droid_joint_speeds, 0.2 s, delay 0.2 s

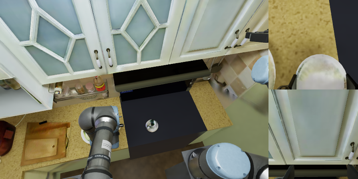R joints -117 -61 -128 -28 114 -16, 377 -526 1195, 84 2 -55, 1 -100 -1, 88. L joints -99 -208 -69 28 91 -4, 499 100 151, 37 -3 -93, -9 -100 0, 79. Camera -2 26 1561, 52 -11 -85, -20 -98 0

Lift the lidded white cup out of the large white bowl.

[0.00, 0.00, 0.00, 0.00, 0.00, 0.00, 0.00, 0.00, -0.15, 0.24, -0.09, 0.00, 0.00, 0.56]
